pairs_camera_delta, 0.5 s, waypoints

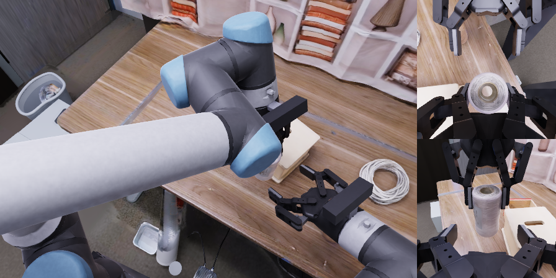R 170 90 609, -52 -42 74, 82 -49 29, 85. L 132 39 627, 24 76 60, -82 50 -29, 47. Camera 795, 0 -51 -86

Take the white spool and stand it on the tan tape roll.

R: position x=-33 y=-29 z=+48 rotation rx=+0.1 ry=+0.1 rz=+0.0 grip=+1 | L: position x=-2 y=-1 z=+3 rotation rx=+0.0 ry=-0.1 rz=+0.0 grip=-40
